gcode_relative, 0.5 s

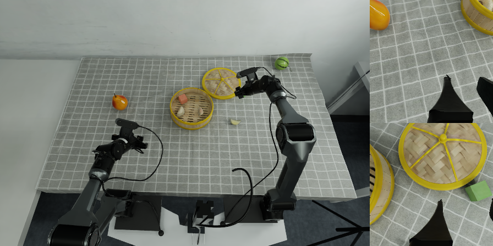R 516 -221 108, 47 24 -85, 43 -90 -1, 61. L 245 258 133, 59 -16 -79, -26 -97 0, 38. Camera -114 32 942, 47 2 -88, 3 -100 -1

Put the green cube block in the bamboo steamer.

T1 G91 G1 X12.7 Y-27.9 Z-18.1 A1.1 B-2.6 C3.8 S62.4
T2 G91 G1 X0.0 Y0.0 Z0.0 A0.0 B0.0 C0.0 S38.6
